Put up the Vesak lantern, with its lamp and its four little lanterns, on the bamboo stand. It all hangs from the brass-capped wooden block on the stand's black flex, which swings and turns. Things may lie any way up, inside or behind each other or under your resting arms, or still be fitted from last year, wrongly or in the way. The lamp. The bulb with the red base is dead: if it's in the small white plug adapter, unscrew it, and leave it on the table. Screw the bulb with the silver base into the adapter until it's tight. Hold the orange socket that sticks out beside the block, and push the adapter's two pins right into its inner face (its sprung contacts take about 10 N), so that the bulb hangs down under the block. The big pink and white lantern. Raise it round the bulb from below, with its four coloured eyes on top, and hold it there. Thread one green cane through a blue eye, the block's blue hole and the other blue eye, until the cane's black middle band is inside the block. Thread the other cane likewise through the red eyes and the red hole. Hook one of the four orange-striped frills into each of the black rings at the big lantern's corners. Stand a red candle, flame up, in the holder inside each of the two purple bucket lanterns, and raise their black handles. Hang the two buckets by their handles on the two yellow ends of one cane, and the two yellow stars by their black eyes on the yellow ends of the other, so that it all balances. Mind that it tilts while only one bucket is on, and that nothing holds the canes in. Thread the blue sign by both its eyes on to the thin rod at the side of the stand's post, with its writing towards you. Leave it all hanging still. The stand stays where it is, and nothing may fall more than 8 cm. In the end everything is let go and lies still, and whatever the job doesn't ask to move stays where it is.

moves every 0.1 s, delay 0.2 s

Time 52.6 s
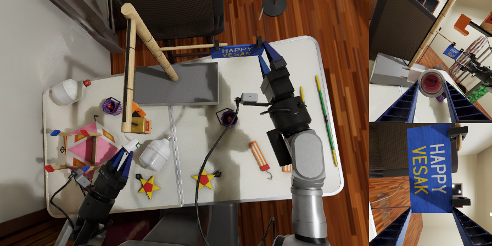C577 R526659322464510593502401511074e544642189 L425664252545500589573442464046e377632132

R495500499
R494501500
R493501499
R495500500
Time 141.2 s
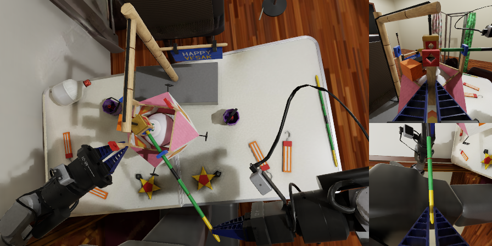C577 R492627208403516483514598511008e573591166 L437635255581498558558500419014e340622161

R500499499500500500495
R499500499500500501495
R496500505500499501508
R493501511
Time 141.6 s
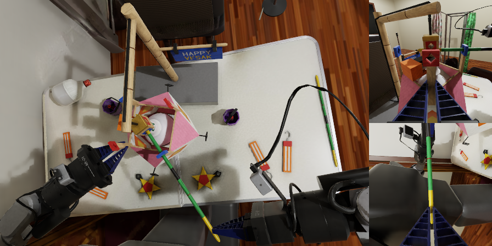C577 R492627207403516483514598511007e573591167 L437635255581498558558500419014e340622161

R489501517
R487500519
R488499517
R490499514
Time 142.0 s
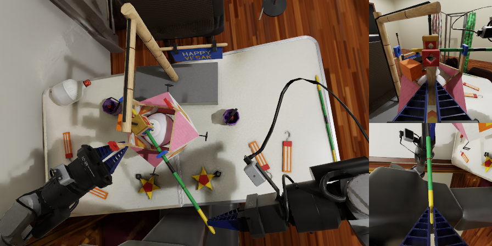C577 R488627213403515482514599511008e574593172 L437635255581498558558500419014e340622161

R492499511
R492499510
R490500514
R487500518
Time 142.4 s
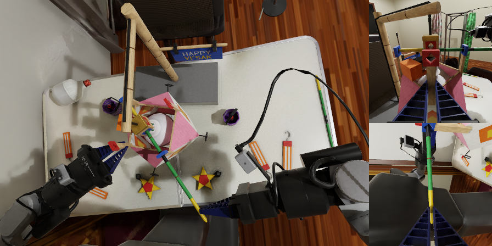C577 R484627218403515482513599511008e574596179 L437635255581498558558500419014e340622161

R485499521
R484499521
R490499513
R492499512
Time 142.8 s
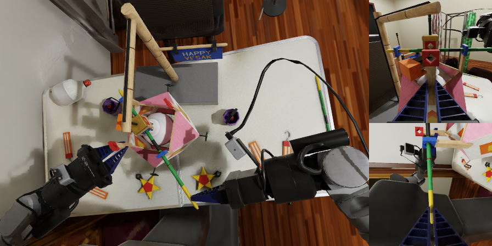C577 R479627226403515482514599510008e573600185 L437635255581498558558500419014e340622161

R491500513e494514514
R490499514e494514514
R494499508501499500508
R495499507
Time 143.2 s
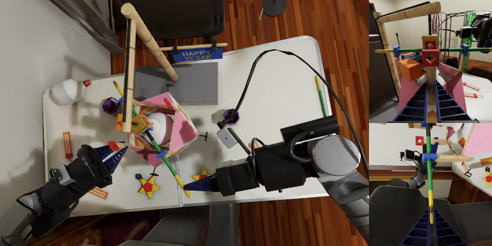C577 R476627231403515482514599510008e571605190 L437635255581498558558500419014e340622161

R495500507
R495500506
R496500506
R496499506
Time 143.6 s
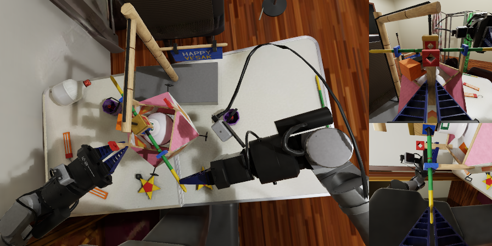C577 R474627233403516481514598511008e570607194 L437635255581498558558500419014e340622161

R496499506
R496500505
R497500504
R499499502
